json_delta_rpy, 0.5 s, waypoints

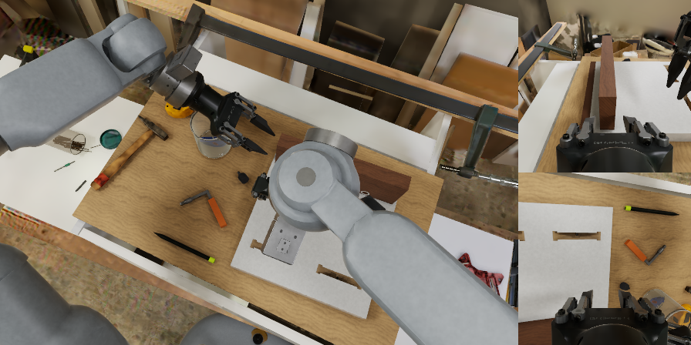R 372 89 500, 19 24 -95, -8 97 23, 39. L 481 145 477, 6 -81 -58, -100 -8 1, 43. Camera 167 18 1161, 34 15 -93, 42 -91 0

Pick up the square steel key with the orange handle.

{"right": {"position": {"x": -47.7, "y": 43.7, "z": -37.0}, "rotation": {"roll": -7.1, "pitch": -10.7, "yaw": 31.4}, "grip": 0.38}, "left": {"position": {"x": 0.0, "y": 0.1, "z": 0.0}, "grip": 0.44}}
